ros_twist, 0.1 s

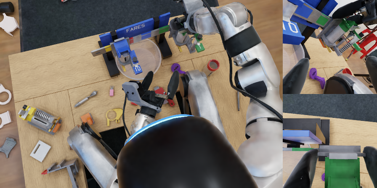R 400 -218 358, 55 -1 -83, -3 -100 -1, 58. L 277 -99 330, 72 -69 -3, -51 -57 64, 83. Camera 118 34 942, 21 -9 -97, -38 -92 0

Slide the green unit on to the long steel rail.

right_twist: {linear: {x: 0.001, y: 0.016, z: 0.001}, angular: {x: -0.05, y: 0.00, z: -0.04}}
right_gripper: {position: 0.017}
left_twist: {linear: {x: 0.000, y: 0.000, z: 0.000}, angular: {x: 0.00, y: 0.00, z: 0.00}}
left_gripper: {position: 0.085}
